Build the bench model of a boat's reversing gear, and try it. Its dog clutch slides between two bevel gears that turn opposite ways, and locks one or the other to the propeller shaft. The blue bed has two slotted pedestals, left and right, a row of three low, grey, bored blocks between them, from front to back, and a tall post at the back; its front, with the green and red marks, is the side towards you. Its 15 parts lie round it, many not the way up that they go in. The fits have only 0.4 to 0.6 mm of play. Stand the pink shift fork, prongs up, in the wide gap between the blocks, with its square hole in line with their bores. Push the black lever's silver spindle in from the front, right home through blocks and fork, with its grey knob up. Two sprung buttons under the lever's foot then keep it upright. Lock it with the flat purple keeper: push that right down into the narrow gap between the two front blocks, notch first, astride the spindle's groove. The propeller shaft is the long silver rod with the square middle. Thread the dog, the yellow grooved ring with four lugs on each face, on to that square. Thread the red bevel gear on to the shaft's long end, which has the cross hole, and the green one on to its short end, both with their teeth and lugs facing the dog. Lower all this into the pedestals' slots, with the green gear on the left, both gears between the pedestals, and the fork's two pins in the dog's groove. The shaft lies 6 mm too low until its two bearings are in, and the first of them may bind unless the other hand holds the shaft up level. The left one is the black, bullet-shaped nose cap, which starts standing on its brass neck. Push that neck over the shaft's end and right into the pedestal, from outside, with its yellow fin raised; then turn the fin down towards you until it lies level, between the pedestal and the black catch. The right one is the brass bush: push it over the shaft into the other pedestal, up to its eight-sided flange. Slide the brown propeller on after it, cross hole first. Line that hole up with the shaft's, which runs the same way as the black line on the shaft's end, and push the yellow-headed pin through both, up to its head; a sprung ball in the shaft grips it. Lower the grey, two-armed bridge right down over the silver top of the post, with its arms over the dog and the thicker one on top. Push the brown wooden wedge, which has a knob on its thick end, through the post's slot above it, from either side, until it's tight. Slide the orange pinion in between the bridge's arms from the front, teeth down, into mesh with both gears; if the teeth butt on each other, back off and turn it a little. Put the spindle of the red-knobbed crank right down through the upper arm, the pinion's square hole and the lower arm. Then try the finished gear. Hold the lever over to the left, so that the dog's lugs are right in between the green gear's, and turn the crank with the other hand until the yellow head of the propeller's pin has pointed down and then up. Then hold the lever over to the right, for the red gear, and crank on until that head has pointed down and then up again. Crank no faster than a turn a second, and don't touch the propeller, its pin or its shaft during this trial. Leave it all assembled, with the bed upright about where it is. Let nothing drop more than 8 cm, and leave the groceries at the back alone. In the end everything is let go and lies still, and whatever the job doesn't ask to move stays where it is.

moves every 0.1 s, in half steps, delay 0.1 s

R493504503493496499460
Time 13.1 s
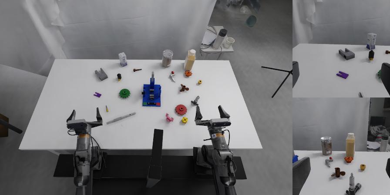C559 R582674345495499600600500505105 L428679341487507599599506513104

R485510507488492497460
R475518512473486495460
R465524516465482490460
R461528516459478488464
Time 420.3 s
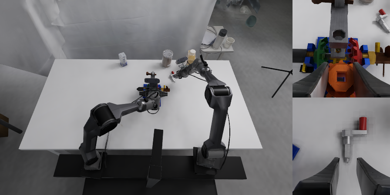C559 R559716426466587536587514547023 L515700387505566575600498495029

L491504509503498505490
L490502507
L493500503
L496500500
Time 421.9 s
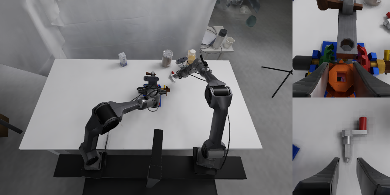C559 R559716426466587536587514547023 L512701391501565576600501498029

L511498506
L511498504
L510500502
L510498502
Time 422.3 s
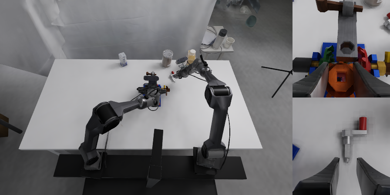C559 R559716426466587536587514547023 L513701392501565576600501498029

L510498502
L507498501
L507498501
L504498500
hold
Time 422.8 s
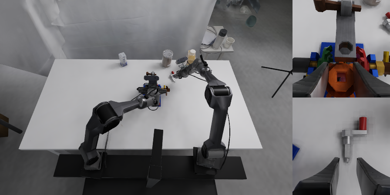C559 R559716426466587536587514547023 L513701392502566575600500497029

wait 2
L504498500
L508498498
L508498498
L506498499
L501504497
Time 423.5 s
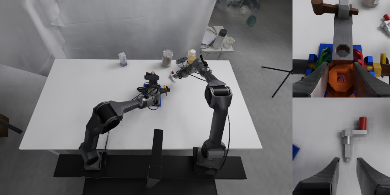C559 R559716426466587536587514547023 L514700392503565576600499497029

L498506496
L498506496
L498506496
L498506496
L498506496
L499504498
hold
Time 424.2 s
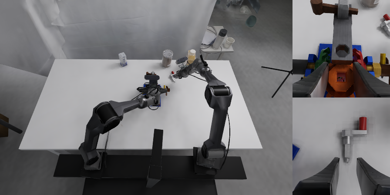C559 R559716426466587536587514547023 L514700392503565576600499497029

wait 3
L499500503
L496502506
L497500508
L497500512
L499498516
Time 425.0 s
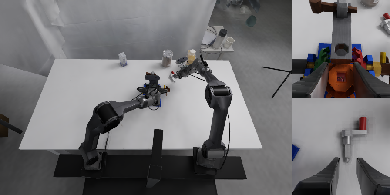C559 R559716426466587536587514547023 L514701392503566575600500496029

L498496521
L497494523
L498494525
L498494525
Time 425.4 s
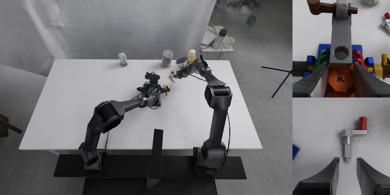C559 R559716426466587536587514547023 L514702394502566575600501496029

L500500500500500500490
hold
hold
L497500503
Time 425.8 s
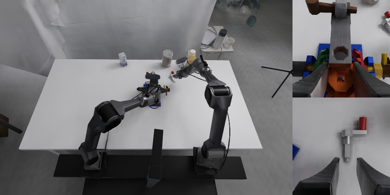C559 R559716426466587536587514547023 L515702394502567574600501496029

L496496502
L497492499504498498490
L497492499
L496494500
L496494500
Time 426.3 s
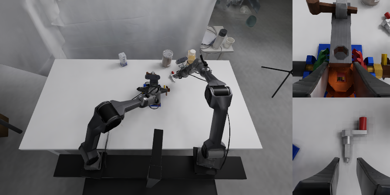C559 R559716426466587536587514547023 L515702394502566575600501497029

L496494500
L496494500
L496494500
L497494499
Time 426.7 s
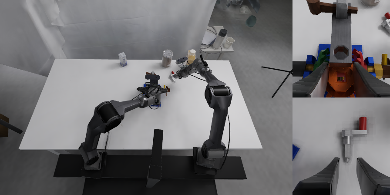C559 R559716426466587536587514547023 L514702394502566575600501497029

L498492501
L498494501
L500494500
hold
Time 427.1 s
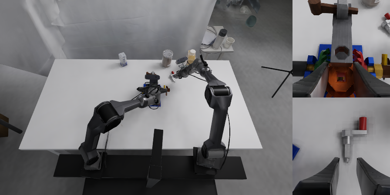C559 R559716426466587536587514547023 L514701393502566575600501497029

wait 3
L497498503
L493498508501500497490
L495498513
L497500517
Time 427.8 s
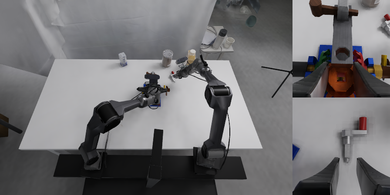C559 R559716426466587536587514547023 L514701394502566575600500497029

L500500520
L501500522
L503500521
L504500522
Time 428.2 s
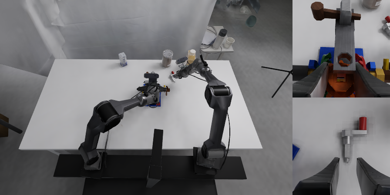C559 R559716426466587536587514547023 L513701396503566575600500497029

L502500523
L503500521
L504500518
L504500518
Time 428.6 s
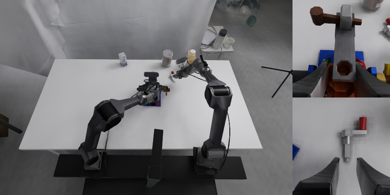C559 R559716426466587536587514547023 L513701398503566575600500497029

L504500514
L503500512
L504500509
L504500509
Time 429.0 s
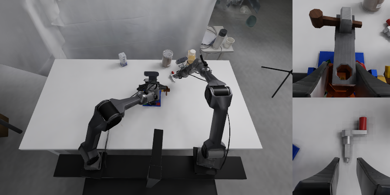C559 R559716426466587536587514547023 L513701399502566575600500497029

L503500507
L503500507
L503500505
L502500504
hold
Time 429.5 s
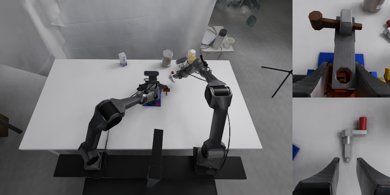C559 R559716426466587536587514547023 L513701400503565576600499497029

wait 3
L504502498
L506502495
L506502495
L505502496
L503500497
L503502497
L501502497
L501502497
L501502497
L501502497
L501502497
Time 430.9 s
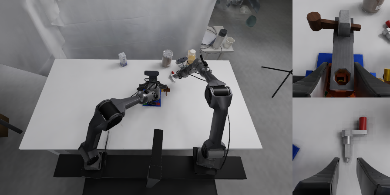C559 R559716426466587536587514547023 L514701400503565576600499497029

hold
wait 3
L497500497
L494500496
L494502496
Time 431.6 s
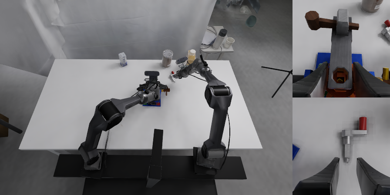C559 R559716426466587536587514547023 L514701400503565576600499497029

L495502498
L494500496
L494500496
L494500496
L495500498
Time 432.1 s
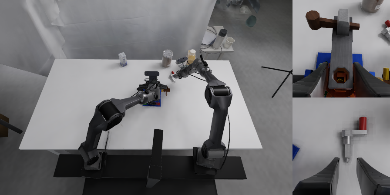C559 R559716426466587536587514547023 L514701400503565576600499497029

L497500497
hold
hold
hold
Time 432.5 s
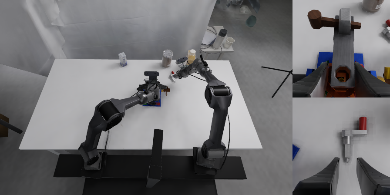C559 R559716426466587536587514547023 L514701399503565576600499497029

hold
R495514504 L500500500500500500514
R490526507498500501500 L500500500500500500510
R486540513 L498496490500500500507
R483542516499502503500 L493490481498498501500
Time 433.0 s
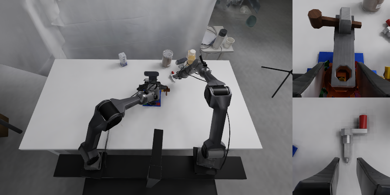C559 R559719426467588535587515547023 L514701399503566575600500497039

R481536515 L494486478
R484522514 L496488482
R486516513 L494490483
R487512515 L494490483
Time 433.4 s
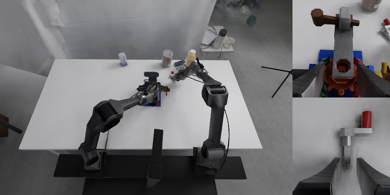C559 R557725427467588533587515547023 L514699396503565576600499496039

R487512515 L496488482
R488512512 L496488482
R489508509 L496492486
R489506509 L497494493
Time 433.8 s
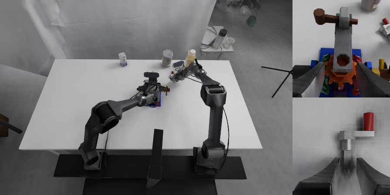C559 R556728429466588534587515547023 L514697394503565576600499496039

R490506511 L499496498501500502500
R493504510
R496502506502500499500
R497500503
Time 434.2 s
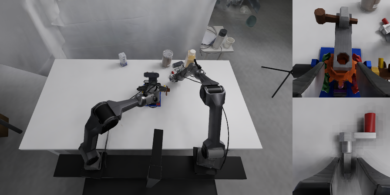C559 R555730429466588534587515547023 L513697393503566575600499497039

R497498503
R497498503
R497498503
R497498503
R497498503
hold
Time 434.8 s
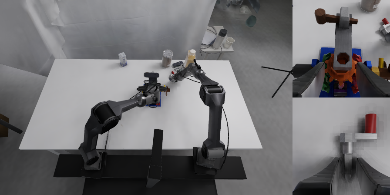C559 R555730429467588534587515547023 L513696393503565576600499497039

hold
hold
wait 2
R500500500500500500477
R500500500500500500477
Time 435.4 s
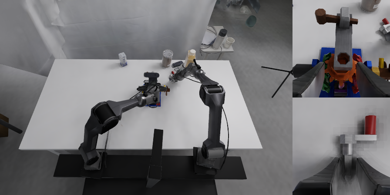C559 R555729430467588534587515547009 L513696393503565576600499497039

R500500500500500500491
R500500500500500500491
R500500500500500500491
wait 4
R501482497 L495482503501502493488
R500462496 L487464506503506488488
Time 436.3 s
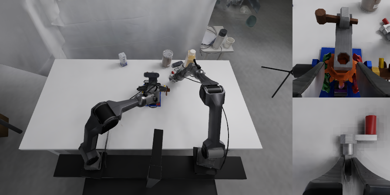C559 R555729430467588535587515547009 L513696393503565576600499497036

R492436493502498499491 L476434505509514476495
R483410492506496499491 L465414505512520468500
R463392486515494500491 L457412498515526465500
R449384480520492500491 L453416493516528464500
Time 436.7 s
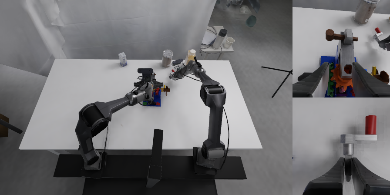C559 R553719429467587536587513548009 L507681394519558579598484489027

R445396472520492500491 L457448489513526470500
R449408471520494500491 L465472485510524478500
R458420471518496501491 L470490483507522481500
R462422469519498502491 L471506480504522485500
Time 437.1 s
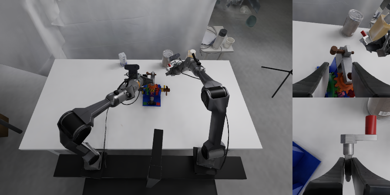C559 R544704425466583544584507553009 L499674392536549580593471476027

R463422467520498504491 L472518478502520486500
R462420465520500504491 L473526475500520487500
R462422460520500506491 L476540471497518484500
R462422456520502506491 L477548469495520485500
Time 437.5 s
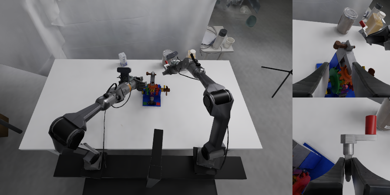C559 R538694420464578550584504555009 L494676389545546577589466468027

R464426455519502509491 L480552465493518485500
R461432450520504510491 L480558461488516484500
R461436445522504514491 L482564456485516483500
R461440443522506514491 L483568453485516481500
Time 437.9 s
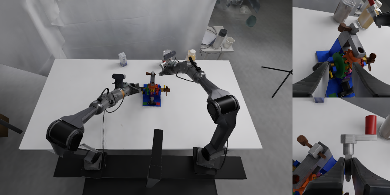C559 R530683411460570559584502554009 L488687383555547569583459462027

R463456444521506517491 L485566449482516480500
R464468446522506519491 L488566446481514478500
R464478446520504519491 L488570441478512477500
R476482467515504513491 L494550459484508483500
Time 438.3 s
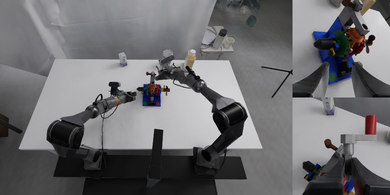C559 R524679403457561566585504552009 L485696375563547561576449461027

R474496468513500514491 L495544456482506480500
R467510462513498514491 L493546446479506474500
R468516460513498514491 L493550442479506474500
R463526458511496515491 L495536452483506477500
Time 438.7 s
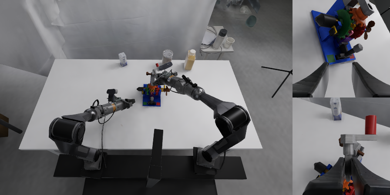C559 R518681397453554569585506553009 L483704367570546555570438464027

R461532459510494513491 L498522463488504479500
R461536459510492513491 L499516470489502481500
R460544457509488509491 L501510478491500486500
R459554453507486506491 L500506487496500491500
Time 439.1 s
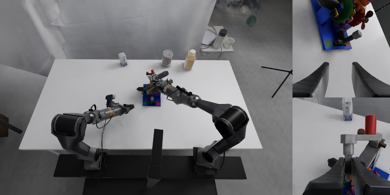C559 R512687390447548570582509556009 L483708361575544550563430467027

R460560450504484505491 L501504493497500495500
R461560450503482503491 L500504496
R463560449503482503491 L501504497497500495500
R464558446503480503491 L501504497497500495500
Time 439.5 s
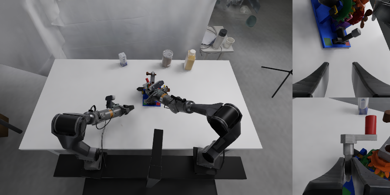C559 R505697381440545566576509564009 L483708361575543550562429467027

R467558443503480501491
R470558439503480501491
R469558437503478501491
R474554439502478499491
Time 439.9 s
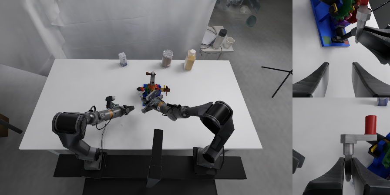C559 R499707372432545559568509572009 L483709360576542549561428468027

R480546443500480500491
R486538451500484500491
R490532459500488500491
R491526467500490500491
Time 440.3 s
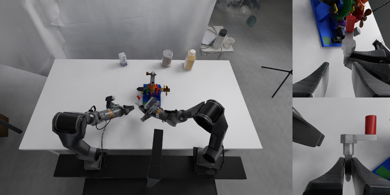C559 R495714363427545551560509579009 L483709360576542549561427468027

R496518478500492500491
R498514481500494500491
R500514480500494500491
R500514480
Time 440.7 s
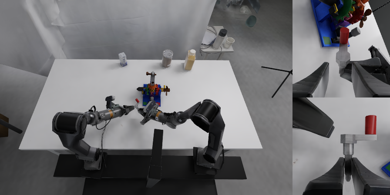C559 R494717360425545548557509582009 L483709360576542549561427468027

R500514480500494500491
R500514480500494500491
R501514482
R501512484500496500491
